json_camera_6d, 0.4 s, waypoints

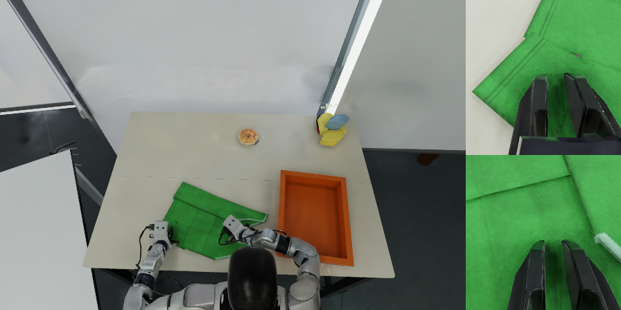R -20 303 1127, -58 1 82, 61 -66 44, 15. L -259 301 1128, 6 -34 94, 100 3 -6, 15. Camera 1122, 0 -55 -84
{"right": {"position": [-0.020, 0.303, 1.127], "rotation": [-0.544, -0.750, -0.378, 0.610, -0.662, 0.436], "gripper": 0.015}, "left": {"position": [-0.259, 0.301, 1.128], "rotation": [0.010, -0.941, -0.339, 0.998, 0.031, -0.058], "gripper": 0.015}}

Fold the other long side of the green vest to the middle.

{"right": {"position": [-0.029, 0.327, 1.116], "rotation": [-0.595, -0.706, -0.384, 0.534, -0.705, 0.467], "gripper": 0.014}, "left": {"position": [-0.279, 0.330, 1.112], "rotation": [0.001, -0.954, -0.300, 1.000, 0.005, -0.015], "gripper": 0.014}}
